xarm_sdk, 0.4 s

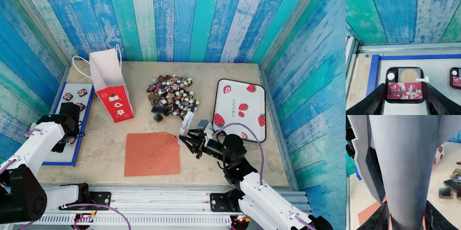R 220 -89 193, 47 87 -11, 84 -49 -23, 32. L 201 455 121, -5 77 -64, 100 2 -6, 40. Camera -45 -38 839, 47 -1 -88, 1 -100 2
right.set_servo_cartesian([219.8, -88.7, 192.9, -114.7, -75.3, -4.5])
right.set_gripper_position(301)
left.set_servo_cartesian([201.2, 454.8, 121.4, -174.6, -50.1, 87.0])
left.set_gripper_position(377)

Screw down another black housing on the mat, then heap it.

right.set_servo_cartesian([219.7, -88.7, 192.7, -114.8, -75.3, -4.4])
right.set_gripper_position(0)
left.set_servo_cartesian([225.7, 409.4, 142.3, -181.5, -51.8, 72.9])
left.set_gripper_position(361)
